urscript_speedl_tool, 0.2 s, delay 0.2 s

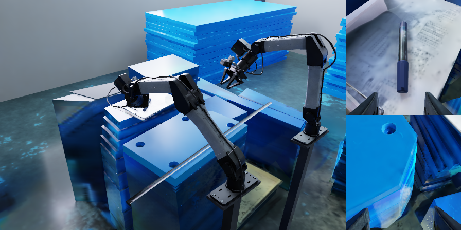R 257 565 1297, -67 68 -28, -36 2 93, 58. L -150 642 1248, 13 58 81, 99 -2 -14, 42. Camera 1401, 0 49 87, 100 0 0

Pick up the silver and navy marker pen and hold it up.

speedl(in_tool([0.000, 0.000, 0.000, 0.00, 0.00, 0.00]), a=5) # right
rq_move(102) # right
speedl(in_tool([0.000, 0.004, 0.076, -0.04, -0.11, 0.01]), a=5) # left
rq_move(148) # left
